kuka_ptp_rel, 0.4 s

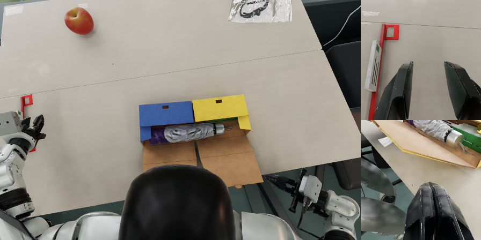R joints 28 -57 -5 20 57 -42 87, 110 -244 55, 43 85 -30, 89 -45 -1, 0. L joints 8 65 30 14 -54 36 -18, 274 431 69, 84 16 -52, 21 -98 5, 33. Camera 76 3 671, 31 0 -95, 0 -100 0

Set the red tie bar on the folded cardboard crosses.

R: PTP_REL {A1 0.11, A2 -3.77, A3 5.59, A4 1.04, A5 3.97, A6 -3.90, A7 -1.96}
L: PTP_REL {A1 -2.58, A2 -0.48, A3 -0.84, A4 8.69, A5 2.33, A6 -3.48, A7 -0.67}
L: GRIP(32.2)
